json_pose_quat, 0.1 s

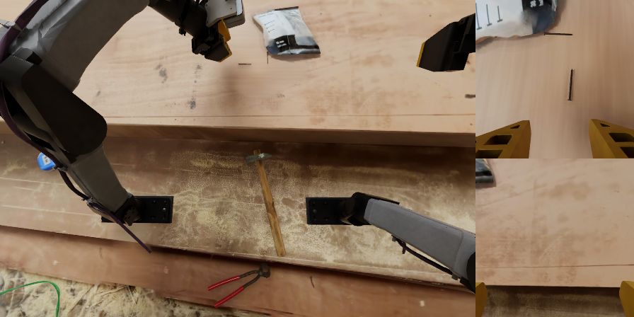R 278 -358 348, 47 -1 -88, 0 -100 1, 93. L 422 32 211, 9 -63 -77, -100 -9 -4, 37. Camera 59 -3 616, 17 1 -98, 1 -100 -1
{"right": {"position": [0.278, -0.358, 0.348], "rotation": [0.006, 0.970, 0.002, 0.241], "gripper": 0.093}, "left": {"position": [0.422, 0.032, 0.211], "rotation": [0.215, 0.691, -0.639, 0.262], "gripper": 0.037}}

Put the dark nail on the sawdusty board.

{"right": {"position": [0.278, -0.358, 0.349]}, "left": {"position": [0.412, 0.021, 0.209], "rotation": [0.237, 0.679, -0.654, 0.235], "gripper": 0.036}}
